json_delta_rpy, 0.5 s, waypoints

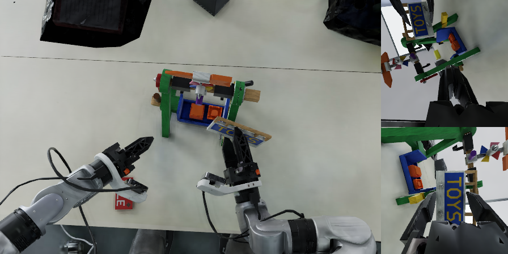R 305 -50 126, 95 31 -1, 8 -20 98, 57. L 279 116 119, 66 -63 -42, -13 45 -88, 0. Camera 145 19 834, 24 2 -97, 10 -100 0

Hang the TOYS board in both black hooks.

{"right": {"position": {"x": 21.3, "y": 78.1, "z": -6.3}, "rotation": {"roll": -11.2, "pitch": -3.8, "yaw": 7.8}, "grip": 0.21}, "left": {"rotation": {"roll": -0.1, "pitch": 0.0, "yaw": -0.1}}}
